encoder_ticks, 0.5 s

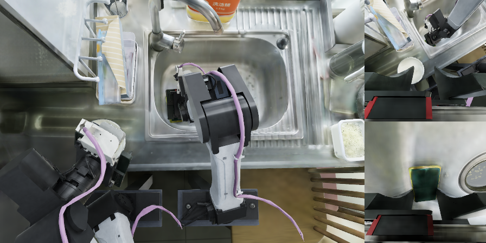R joints 14 135 43 23 -11 10, 297 -22 -164, 31 27 -91, 14 -96 -23, 61. L joints 35 33 38 -66 46 53, 157 122 156, 68 -39 -62, -50 -87 0, 59. Camera 141 0 698, 13 -5 -99, 0 -100 5
2207,3581,2541,2308,1927,2160,61,2449,2427,2479,1293,2566,2652,59

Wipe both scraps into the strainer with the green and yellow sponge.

2147,3588,2602,2195,1930,2109,48,2449,2427,2479,1293,2566,2652,60
